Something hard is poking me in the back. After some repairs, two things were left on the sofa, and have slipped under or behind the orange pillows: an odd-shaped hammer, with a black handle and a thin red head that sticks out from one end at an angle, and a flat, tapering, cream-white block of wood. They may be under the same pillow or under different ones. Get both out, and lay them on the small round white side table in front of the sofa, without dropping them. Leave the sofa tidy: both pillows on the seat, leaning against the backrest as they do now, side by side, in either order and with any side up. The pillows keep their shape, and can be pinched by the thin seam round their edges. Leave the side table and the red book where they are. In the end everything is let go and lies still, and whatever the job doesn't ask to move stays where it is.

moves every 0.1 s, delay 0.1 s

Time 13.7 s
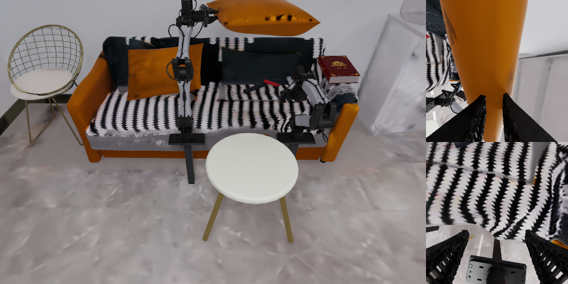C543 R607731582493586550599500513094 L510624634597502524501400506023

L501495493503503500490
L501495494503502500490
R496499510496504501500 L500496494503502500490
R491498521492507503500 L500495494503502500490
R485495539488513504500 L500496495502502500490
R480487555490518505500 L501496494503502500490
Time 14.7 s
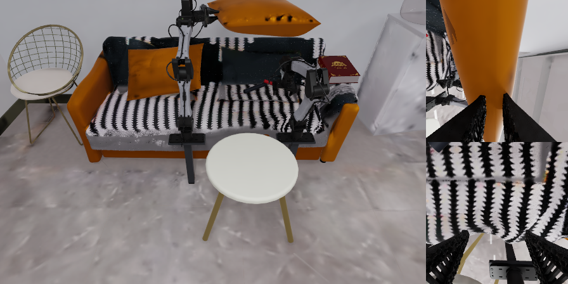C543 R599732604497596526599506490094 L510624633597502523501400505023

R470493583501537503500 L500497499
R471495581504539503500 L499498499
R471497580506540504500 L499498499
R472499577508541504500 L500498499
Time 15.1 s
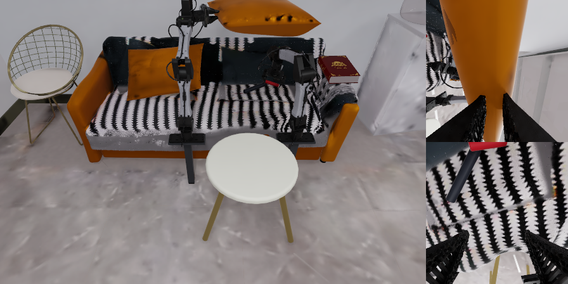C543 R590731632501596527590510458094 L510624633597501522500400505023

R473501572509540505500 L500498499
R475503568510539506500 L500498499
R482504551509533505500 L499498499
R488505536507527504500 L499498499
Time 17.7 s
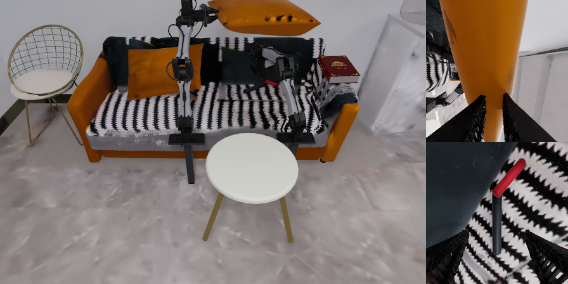C543 R579745670511594534554523419094 L510623633597501522500400503023

R497546514494495506500
R494537513497495506500
R493526512500496505500
R493519513502497505500
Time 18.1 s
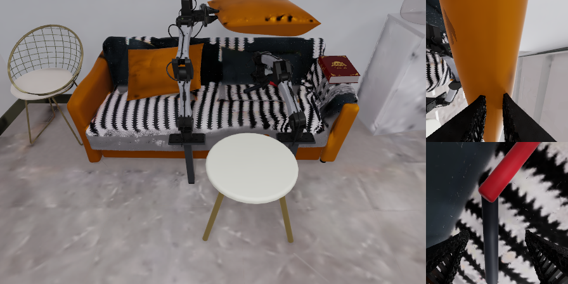C543 R580761672508597525555517418094 L510623633597501522500400503023

R495514513503497504500
R496511512503498504500
R497513510502498504500
R498515508501498504500
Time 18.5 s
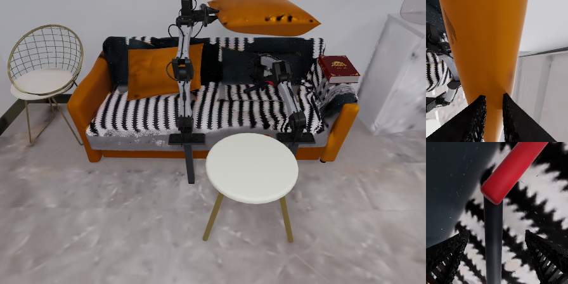C543 R579763674507596527555519419094 L510623633597501522500400504023

R498515506500498503500
R498515504500498503500
R499515503499498503460
R499515503499498503460
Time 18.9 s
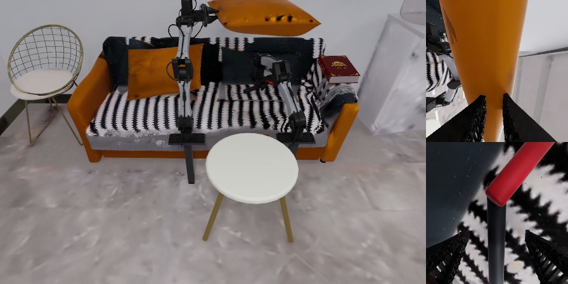C543 R579763676506596528555520419085 L510623633597501522500400504023

R499514501498498503460
R499510502499498503460
R499507502500498502460
R500505500499499502472
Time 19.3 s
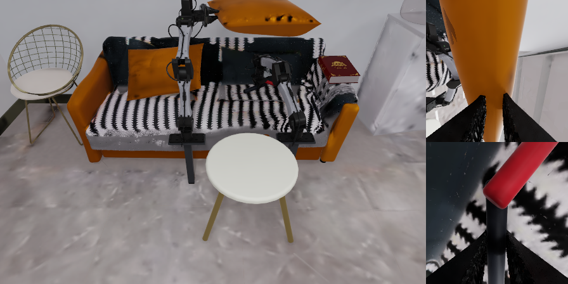C543 R579766676505596528555521419030 L510623633597501522500400504023

R499505499499499501472
R500505498499500501471
R500494496
R500483494
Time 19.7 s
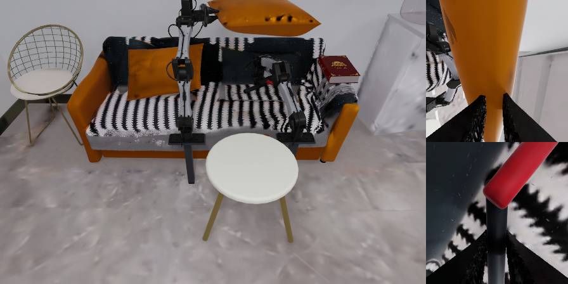C543 R579766677504596529556522420030 L510623633597501522500400504023

R502467484
R504451477
R509443462
R512435452
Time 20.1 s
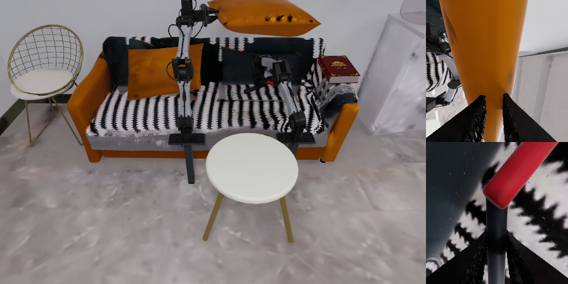C543 R579765674504596526556520420030 L510623633597501522500400504023

R515428446503501501490
R515423449508501502490
R515422451511501502490
R515424453513501502490
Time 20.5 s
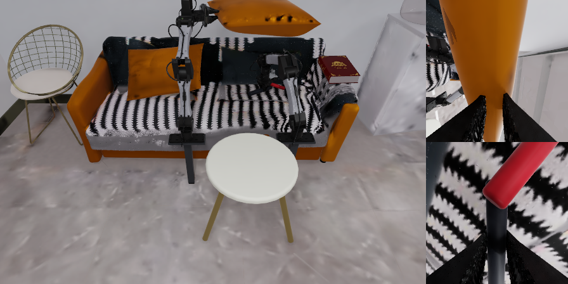C543 R585756651505599516557510418030 L510623633597501522500400504023

R511433465513501502490
R508444473512501502490
R503457488510501501490
R501467495509501501490
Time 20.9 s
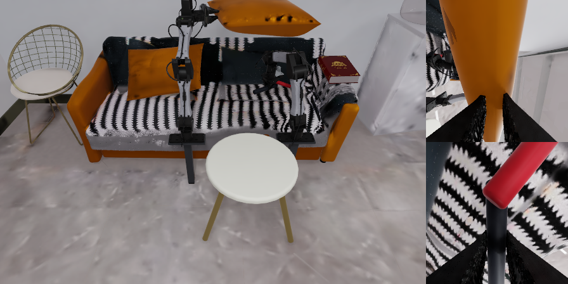C543 R589744638504598520557515419030 L510623633597501522500400504023

R499471501508501501490
R499471502508501501490
R498469503509501501490
R498469503509501501490
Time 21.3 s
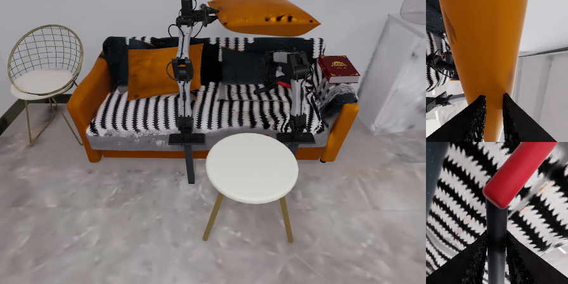C543 R589744637504598520557514419030 L510623633597501522500400504023

R499471503508501501490
R500476503507501500490
R500486503504501499490
R501493503
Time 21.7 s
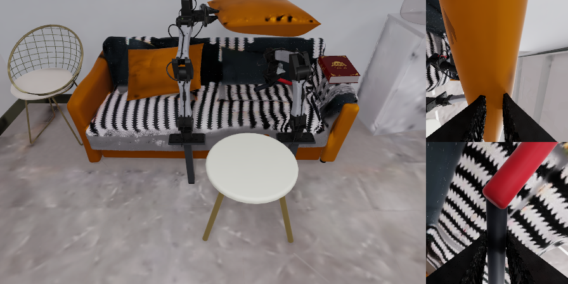C543 R589738637502597526556520420030 L510623633597501522500400504023

R501497503
R501498502
hold
hold
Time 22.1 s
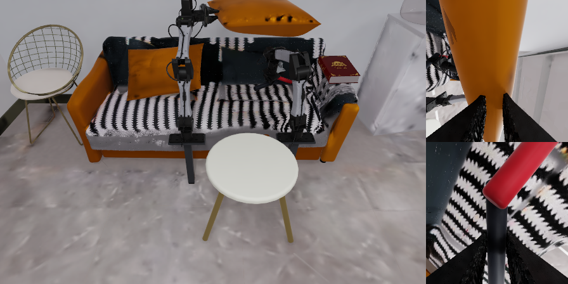C543 R589736638503596528556521420030 L510623633597501522500400504023

R500502500
R500502500
R500502500
R500503500
R500502500
R500502500
R500502500
R496503489498497498490
R492503478497495496490
R485503453494489491490
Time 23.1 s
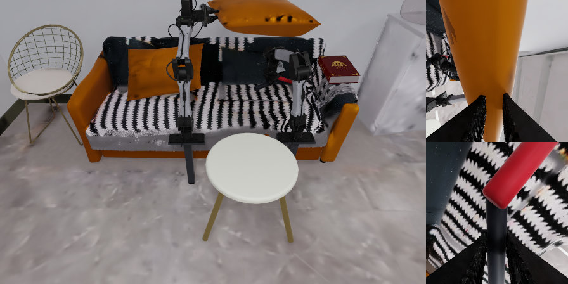C543 R588736637504596527557520420030 L510623633597501522500400504023

R482504432491485488490
R481500416490480486490 L508505500503502501490
R484498412489478485490 L515510499507504502490
R488499410490476485490 L525525505514507504490
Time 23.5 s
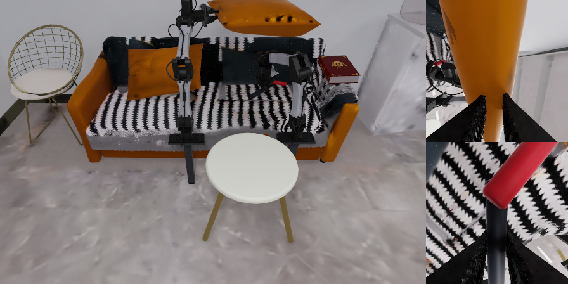C543 R577736620508597522573510432030 L510624632598501522501400503023

R491502410490474484490 L535538509520511505490
R495503409491472485490 L533556523524512505490
R497503411493470486490 L525568536526511505490
R500503413494469488490 L515574543528510504490
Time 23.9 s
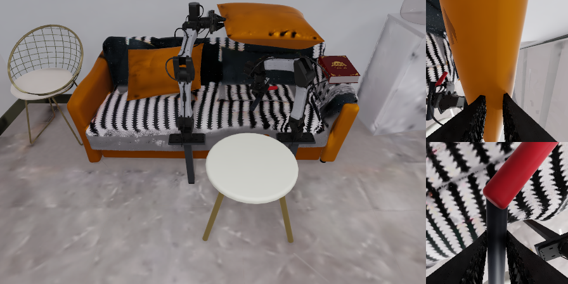C543 R565735593511598519592498460030 L520638634599504512505400491024

R502502415496467489490 L511575547529511503490
R505503419497467491490 L511582550529513503490
R508504423498467492490 L511590550526514504490
R510504427498468494490 L510592544523513505490
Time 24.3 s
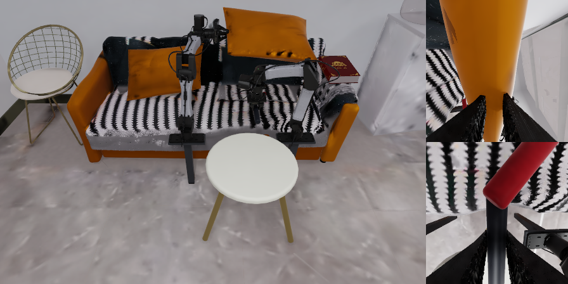C543 R556734565505598521600494502030 L525659647600505506507406467024

R510505429499468496490 L509589538521511505490
R511505429498468498490 L509578527520508504490
R511506429498468500490 L509567519520507504490
R509506428496469503490 L509560513519505504490
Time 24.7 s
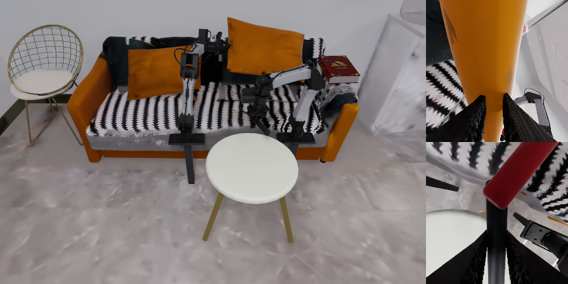C543 R552733539494598521591496542030 L527686661599512505513414451024

R506507425494469506490 L510562511517504503490
R504507421492471509490 L512569510514503503490
R502508419490472510490 L514576514511501504490
R500515423489477510490 L514577516508498505490
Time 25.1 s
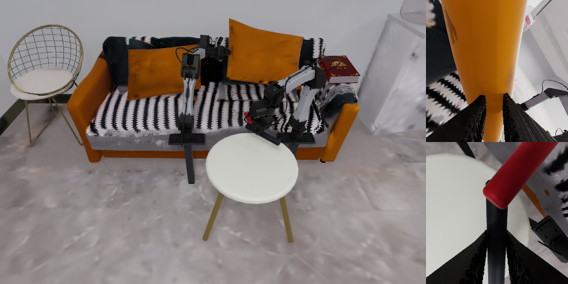C543 R552733513480597512567505574030 L529698665598515509517426434024

R498523427489480509490 L512575515506497505490
R496537449492488505490 L512572511503495506490
R496545469495494503490 L515579512501494507490
R496541486496498501490 L518585513499491509490
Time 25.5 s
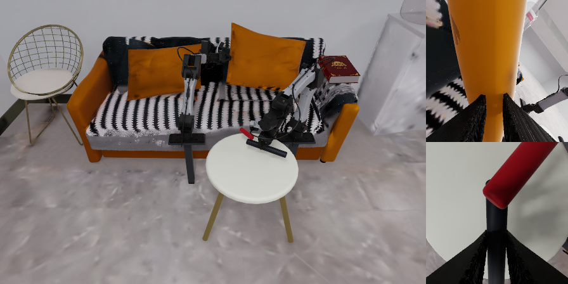C543 R552738492470595499548516586030 L530706667598514513519434428023

R496534493497500501490 L520590513497490510490
R495525494497501501490 L520593513496489512490
R496521494497501501490 L519597514494488513490
R498517497 L515593513493488513490
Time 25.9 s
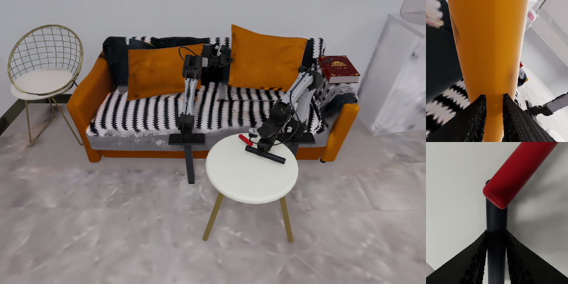C543 R551746490469595498547518586030 L533710668598513516520438424023

R500514499 L511590512491489513490
R501512500499500499540 L508586511490490512490
R501512500499500499540 L507584511490490512490
R502512501500500498531 L507583511490490512490
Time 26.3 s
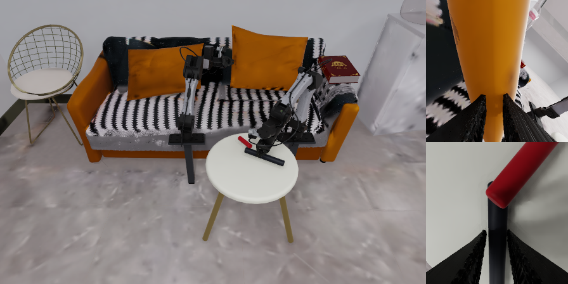C543 R550746489467594496547520586052 L535713668598513518522440423023

R505513503501500497500 L506583511489490512490
R506511504502500496500 L505579511489491512490
R505509503501500497500 L504570510489491511490
R504505501 L503560510490491510490
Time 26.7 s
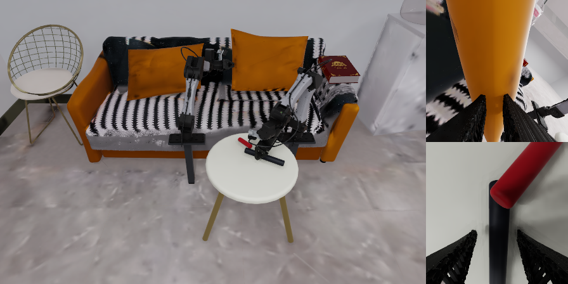C543 R550748489467594496547521586068 L536719668597514518523440423024

R504505501 L502555509490491510490
R503504501 L500551509490491509490
R503504501 L498545509490491508539
R503504501 L498544510491491508539
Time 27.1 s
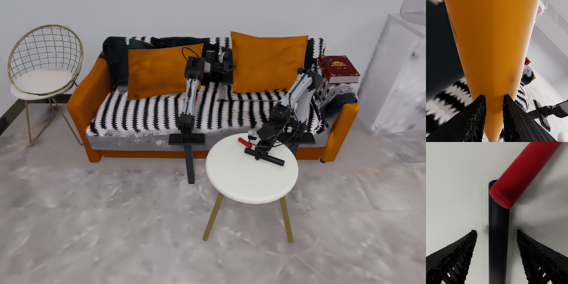C543 R550748489467594496547520586068 L537723669597516519525441423028

R504505501 L498540507489493507530
R503504501 L496525497488499502500
R503504501 L498521493486501500500
R503505501 L498518492487502499500
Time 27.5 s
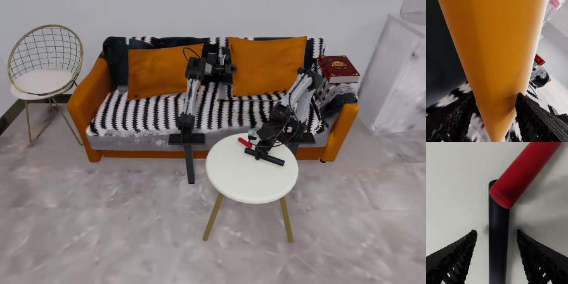C543 R550748489467594496547520586068 L537729673593523529537445425062

R503504501 L499514492488502498500
R503505501 L499508493491502498500
R503504501 L499500495495502498500
R503504501 L490489494499501499500
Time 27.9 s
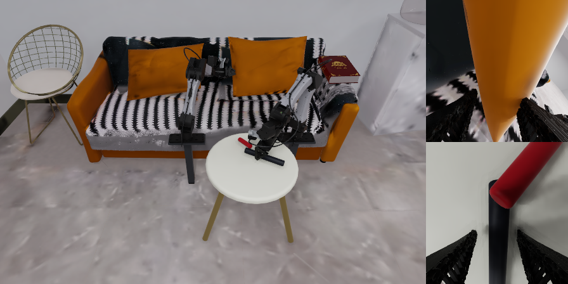C543 R550748489467594496547520586068 L536736671592527527538438431062

R503504501 L482486491501500500500
R503504501 L470478485502498502500
R503504501 L462463483505495504500
R503504501 L457442482510493505500
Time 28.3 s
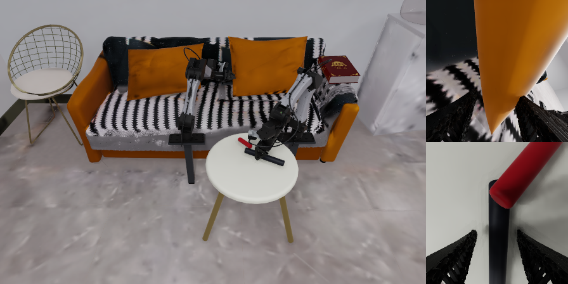C543 R550748489467594496547520586068 L534742665592532523539432438062

R503504501 L458429482514492505500
R503504501 L466435483514493505500
R503504501 L472448485512494505500
R503504501 L479466494510495504500
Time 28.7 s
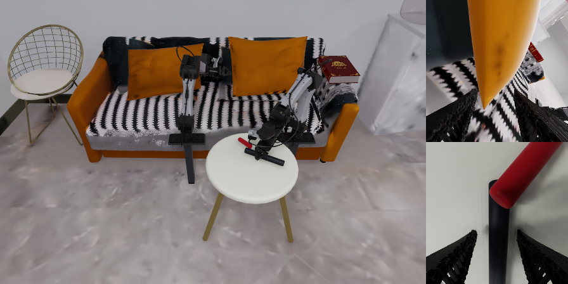C543 R550748489467594496547520586068 L524728658590535528544435438062

R503504501 L483478500508495504500
R503505501 L486481505508496503500
R503504501 L487478506509496502500
R503504501 L488475507510497501500
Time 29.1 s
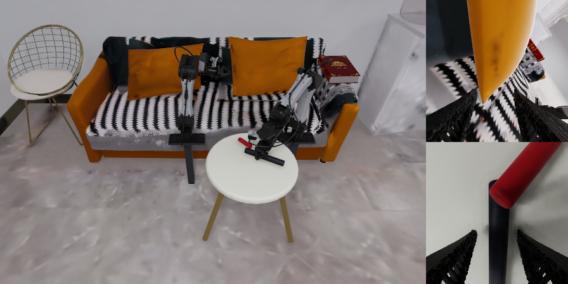C543 R550748489467594496547520586068 L522727655588537529547436440062

R503504501 L488475507510497501500
R503504501 L490476506510497501500
R503504501 L494480504508498500500
R503504501 L499489502505500500500
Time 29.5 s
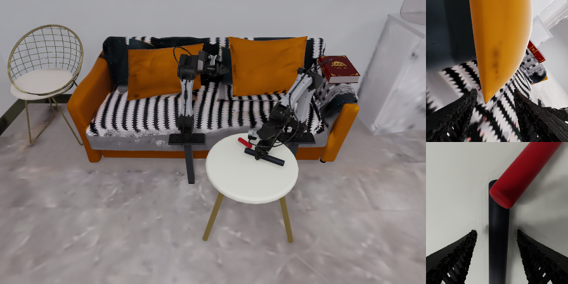C543 R550748489467594496547520586068 L519723657587536533549440437062

R503504501 L500497502
R503504501 L500501502
R503504501 L500501502
R503504501 L500501502
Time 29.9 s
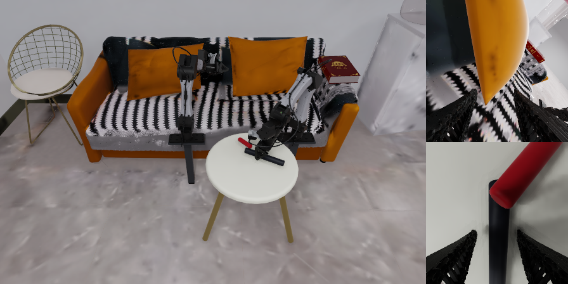C543 R550748489467594496547520586068 L519721657587535534549442435062

R503504501 L500501502
R503504501 L501501502
R503504501 L501502501
R503504501 L501502501
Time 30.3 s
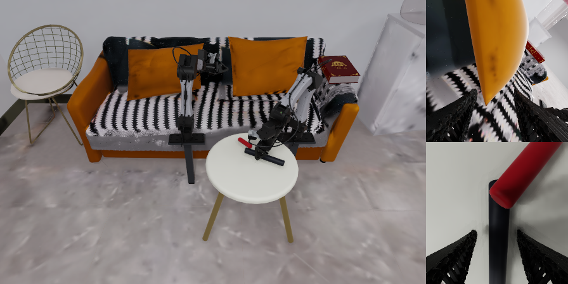C543 R550748489467594496547520586068 L519721657587535535549442435062

R503505501 L501502501
R503504501 L501502501
R504505501 L501502501
R505492501 L497500491498498504500
R506479501501499497500 L494497481498495508500
R505459505500501497500 L482495460495490515500
R502440508499503497500 L472490440494486521500
R486441530494513500505 L460491430492484524500
R472450554491522501505 L453500427490483524500
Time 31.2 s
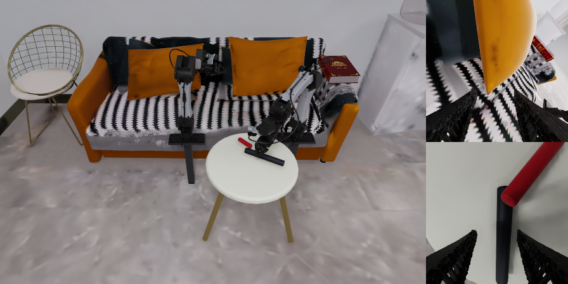C543 R548739488467594494548522585069 L512718647578546542562448441062

R463466574491529502506 L446518427485482524500
R460473574490529504500 L440532427481481523500
R459476569490526507505 L436536429481479522500
R457477568490524510500 L433535430482478521500
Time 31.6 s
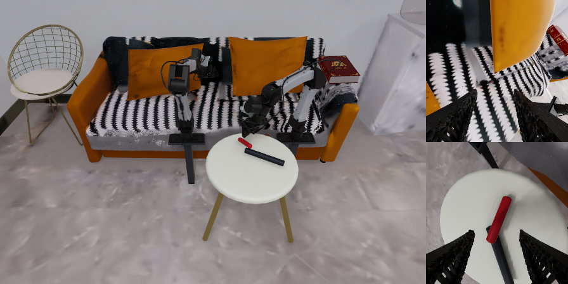C543 R537731513464593499574529560077 L497716628560562551580459456062

R455477567491522513506 L433533429482478520500
R451478567492521515505 L434533428483477520500
R450481569493519516506 L435534427483476520500
R448485571493517516500 L436535424483476520500
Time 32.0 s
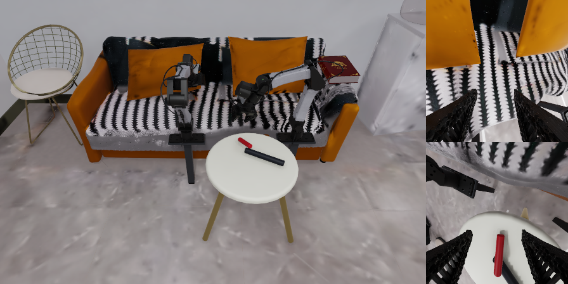C543 R527730539458591505587538531084 L476721611535575555594471480062

R450487573494515517505 L439533426483475520500
R449486574495512519500 L442532427484475520500
R449484575497510522500 L455529438485479517500
R449483578498508523500 L464526448486483515500
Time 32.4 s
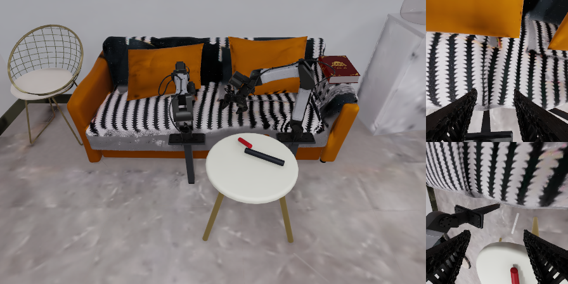C543 R517733566452587511588548507089 L457726594507583556599487507062

R449481579500505525500 L479520464488490510500
R449479581502503527500 L487517475490494506500
R449477582505500529500 L493513481492497504500
R449474583508498530500 L495511484494498503500
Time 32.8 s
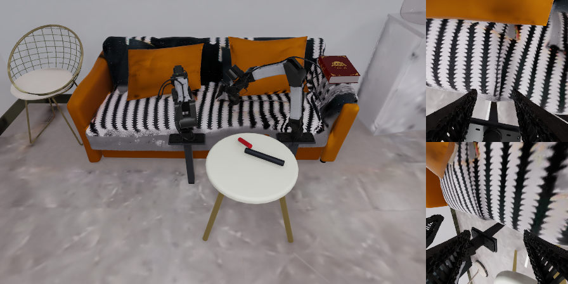C543 R508736593440579515579561494089 L451729587494585552598496517062

R449471585512496532500 L497511485494498502500
R450467586515494533500 L497510486495498502500
R452465587520493534500 L498509488495499502500
R454462588524493534500 L499506492497499501500
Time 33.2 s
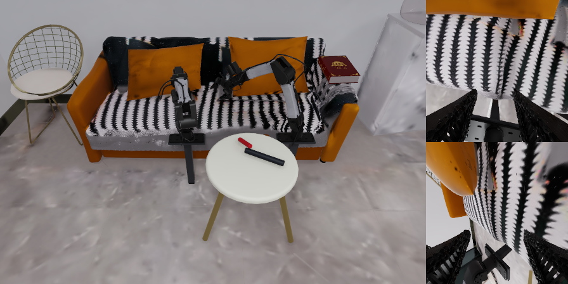C543 R497738621425562522563578495089 L450730584492587549598499518062

R458460585529494534500 L500503496
R461458583533495534500
R469457566531495530500
R476457550528496525500
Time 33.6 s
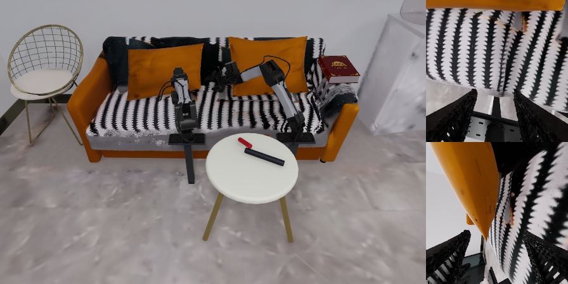C543 R488738649412536531541590511089 L449732583491588547598500519062

R485458527522496518500
R489459512517496513500
R493465504513496509500
R495470504511497507500
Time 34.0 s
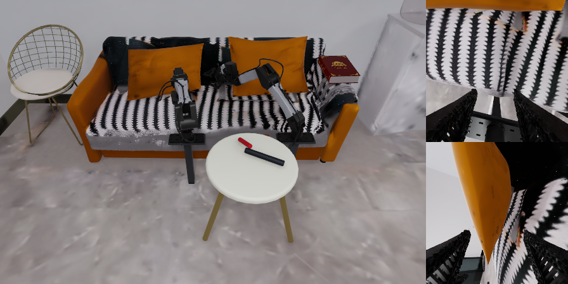C543 R484734658408521535530592524089 L449732583491588547598500519062

R496474504510497506500
R496475504510498506500
R497479503508498505500
R499489503505499503500
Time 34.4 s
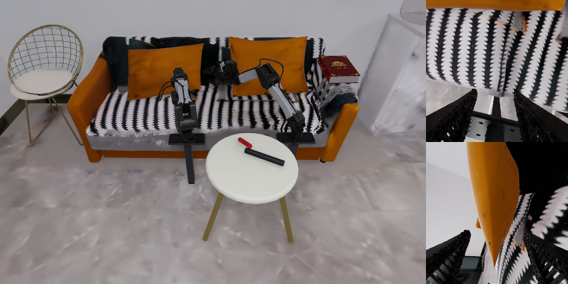C543 R483729658407515534526592530089 L449732583491588547598500519062

R500498502
R501503502
R501505501
R501504500
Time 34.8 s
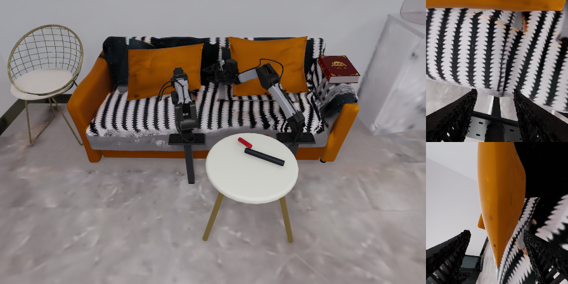C543 R483726659407511534523591534089 L449732583491588547598500519062

R500502500
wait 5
R493502503
R485503506
R475504509
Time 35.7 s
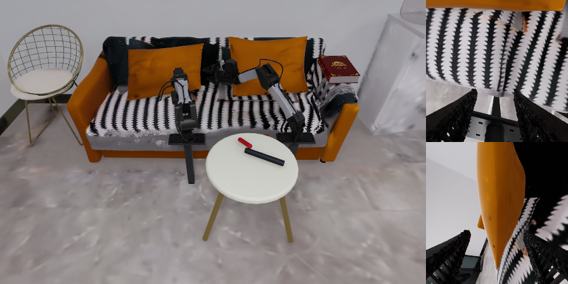C543 R482726660406510534523591535089 L449732583491588547598500519062

R470507508497501499500
R470510506495501498500
R470513503494501497500
R475514502493501496500
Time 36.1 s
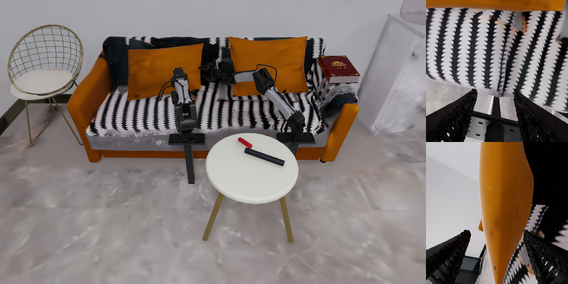C543 R474725665406506533520590538089 L449732583491588547598500519062

R480515503493502496500
R489515502492503495500
R494515501493503495500
R497514499493502495500
